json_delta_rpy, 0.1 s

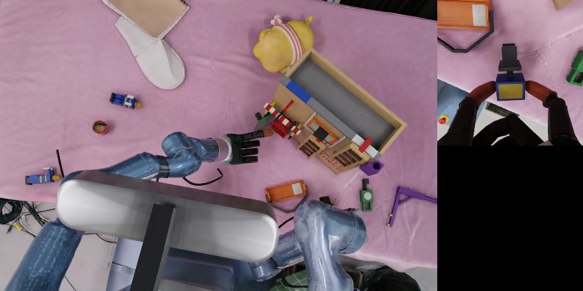R 296 -317 63, 5 8 -100, 46 -89 -4, 36, tips 29 101 118, 23 130 140, 4 69 73, -14 77 67, -32 79 67. L 471 -115 91, 48 -87 4, 13 3 -99, 59, tips -17 84 129, -3 136 152, 7 71 81, 25 77 72, 45 80 77. Camera 228 -36 1111, 18 4 -98, 20 -98 0

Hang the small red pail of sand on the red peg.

{"right": {"position": {"x": 2.6, "y": 5.2, "z": 15.3}, "rotation": {"roll": 0.4, "pitch": 1.2, "yaw": 2.2}, "grip": 0.00}, "left": {"position": {"x": -3.4, "y": 6.3, "z": 0.0}, "rotation": {"roll": 0.4, "pitch": 0.1, "yaw": -0.1}, "grip": 0.67}}
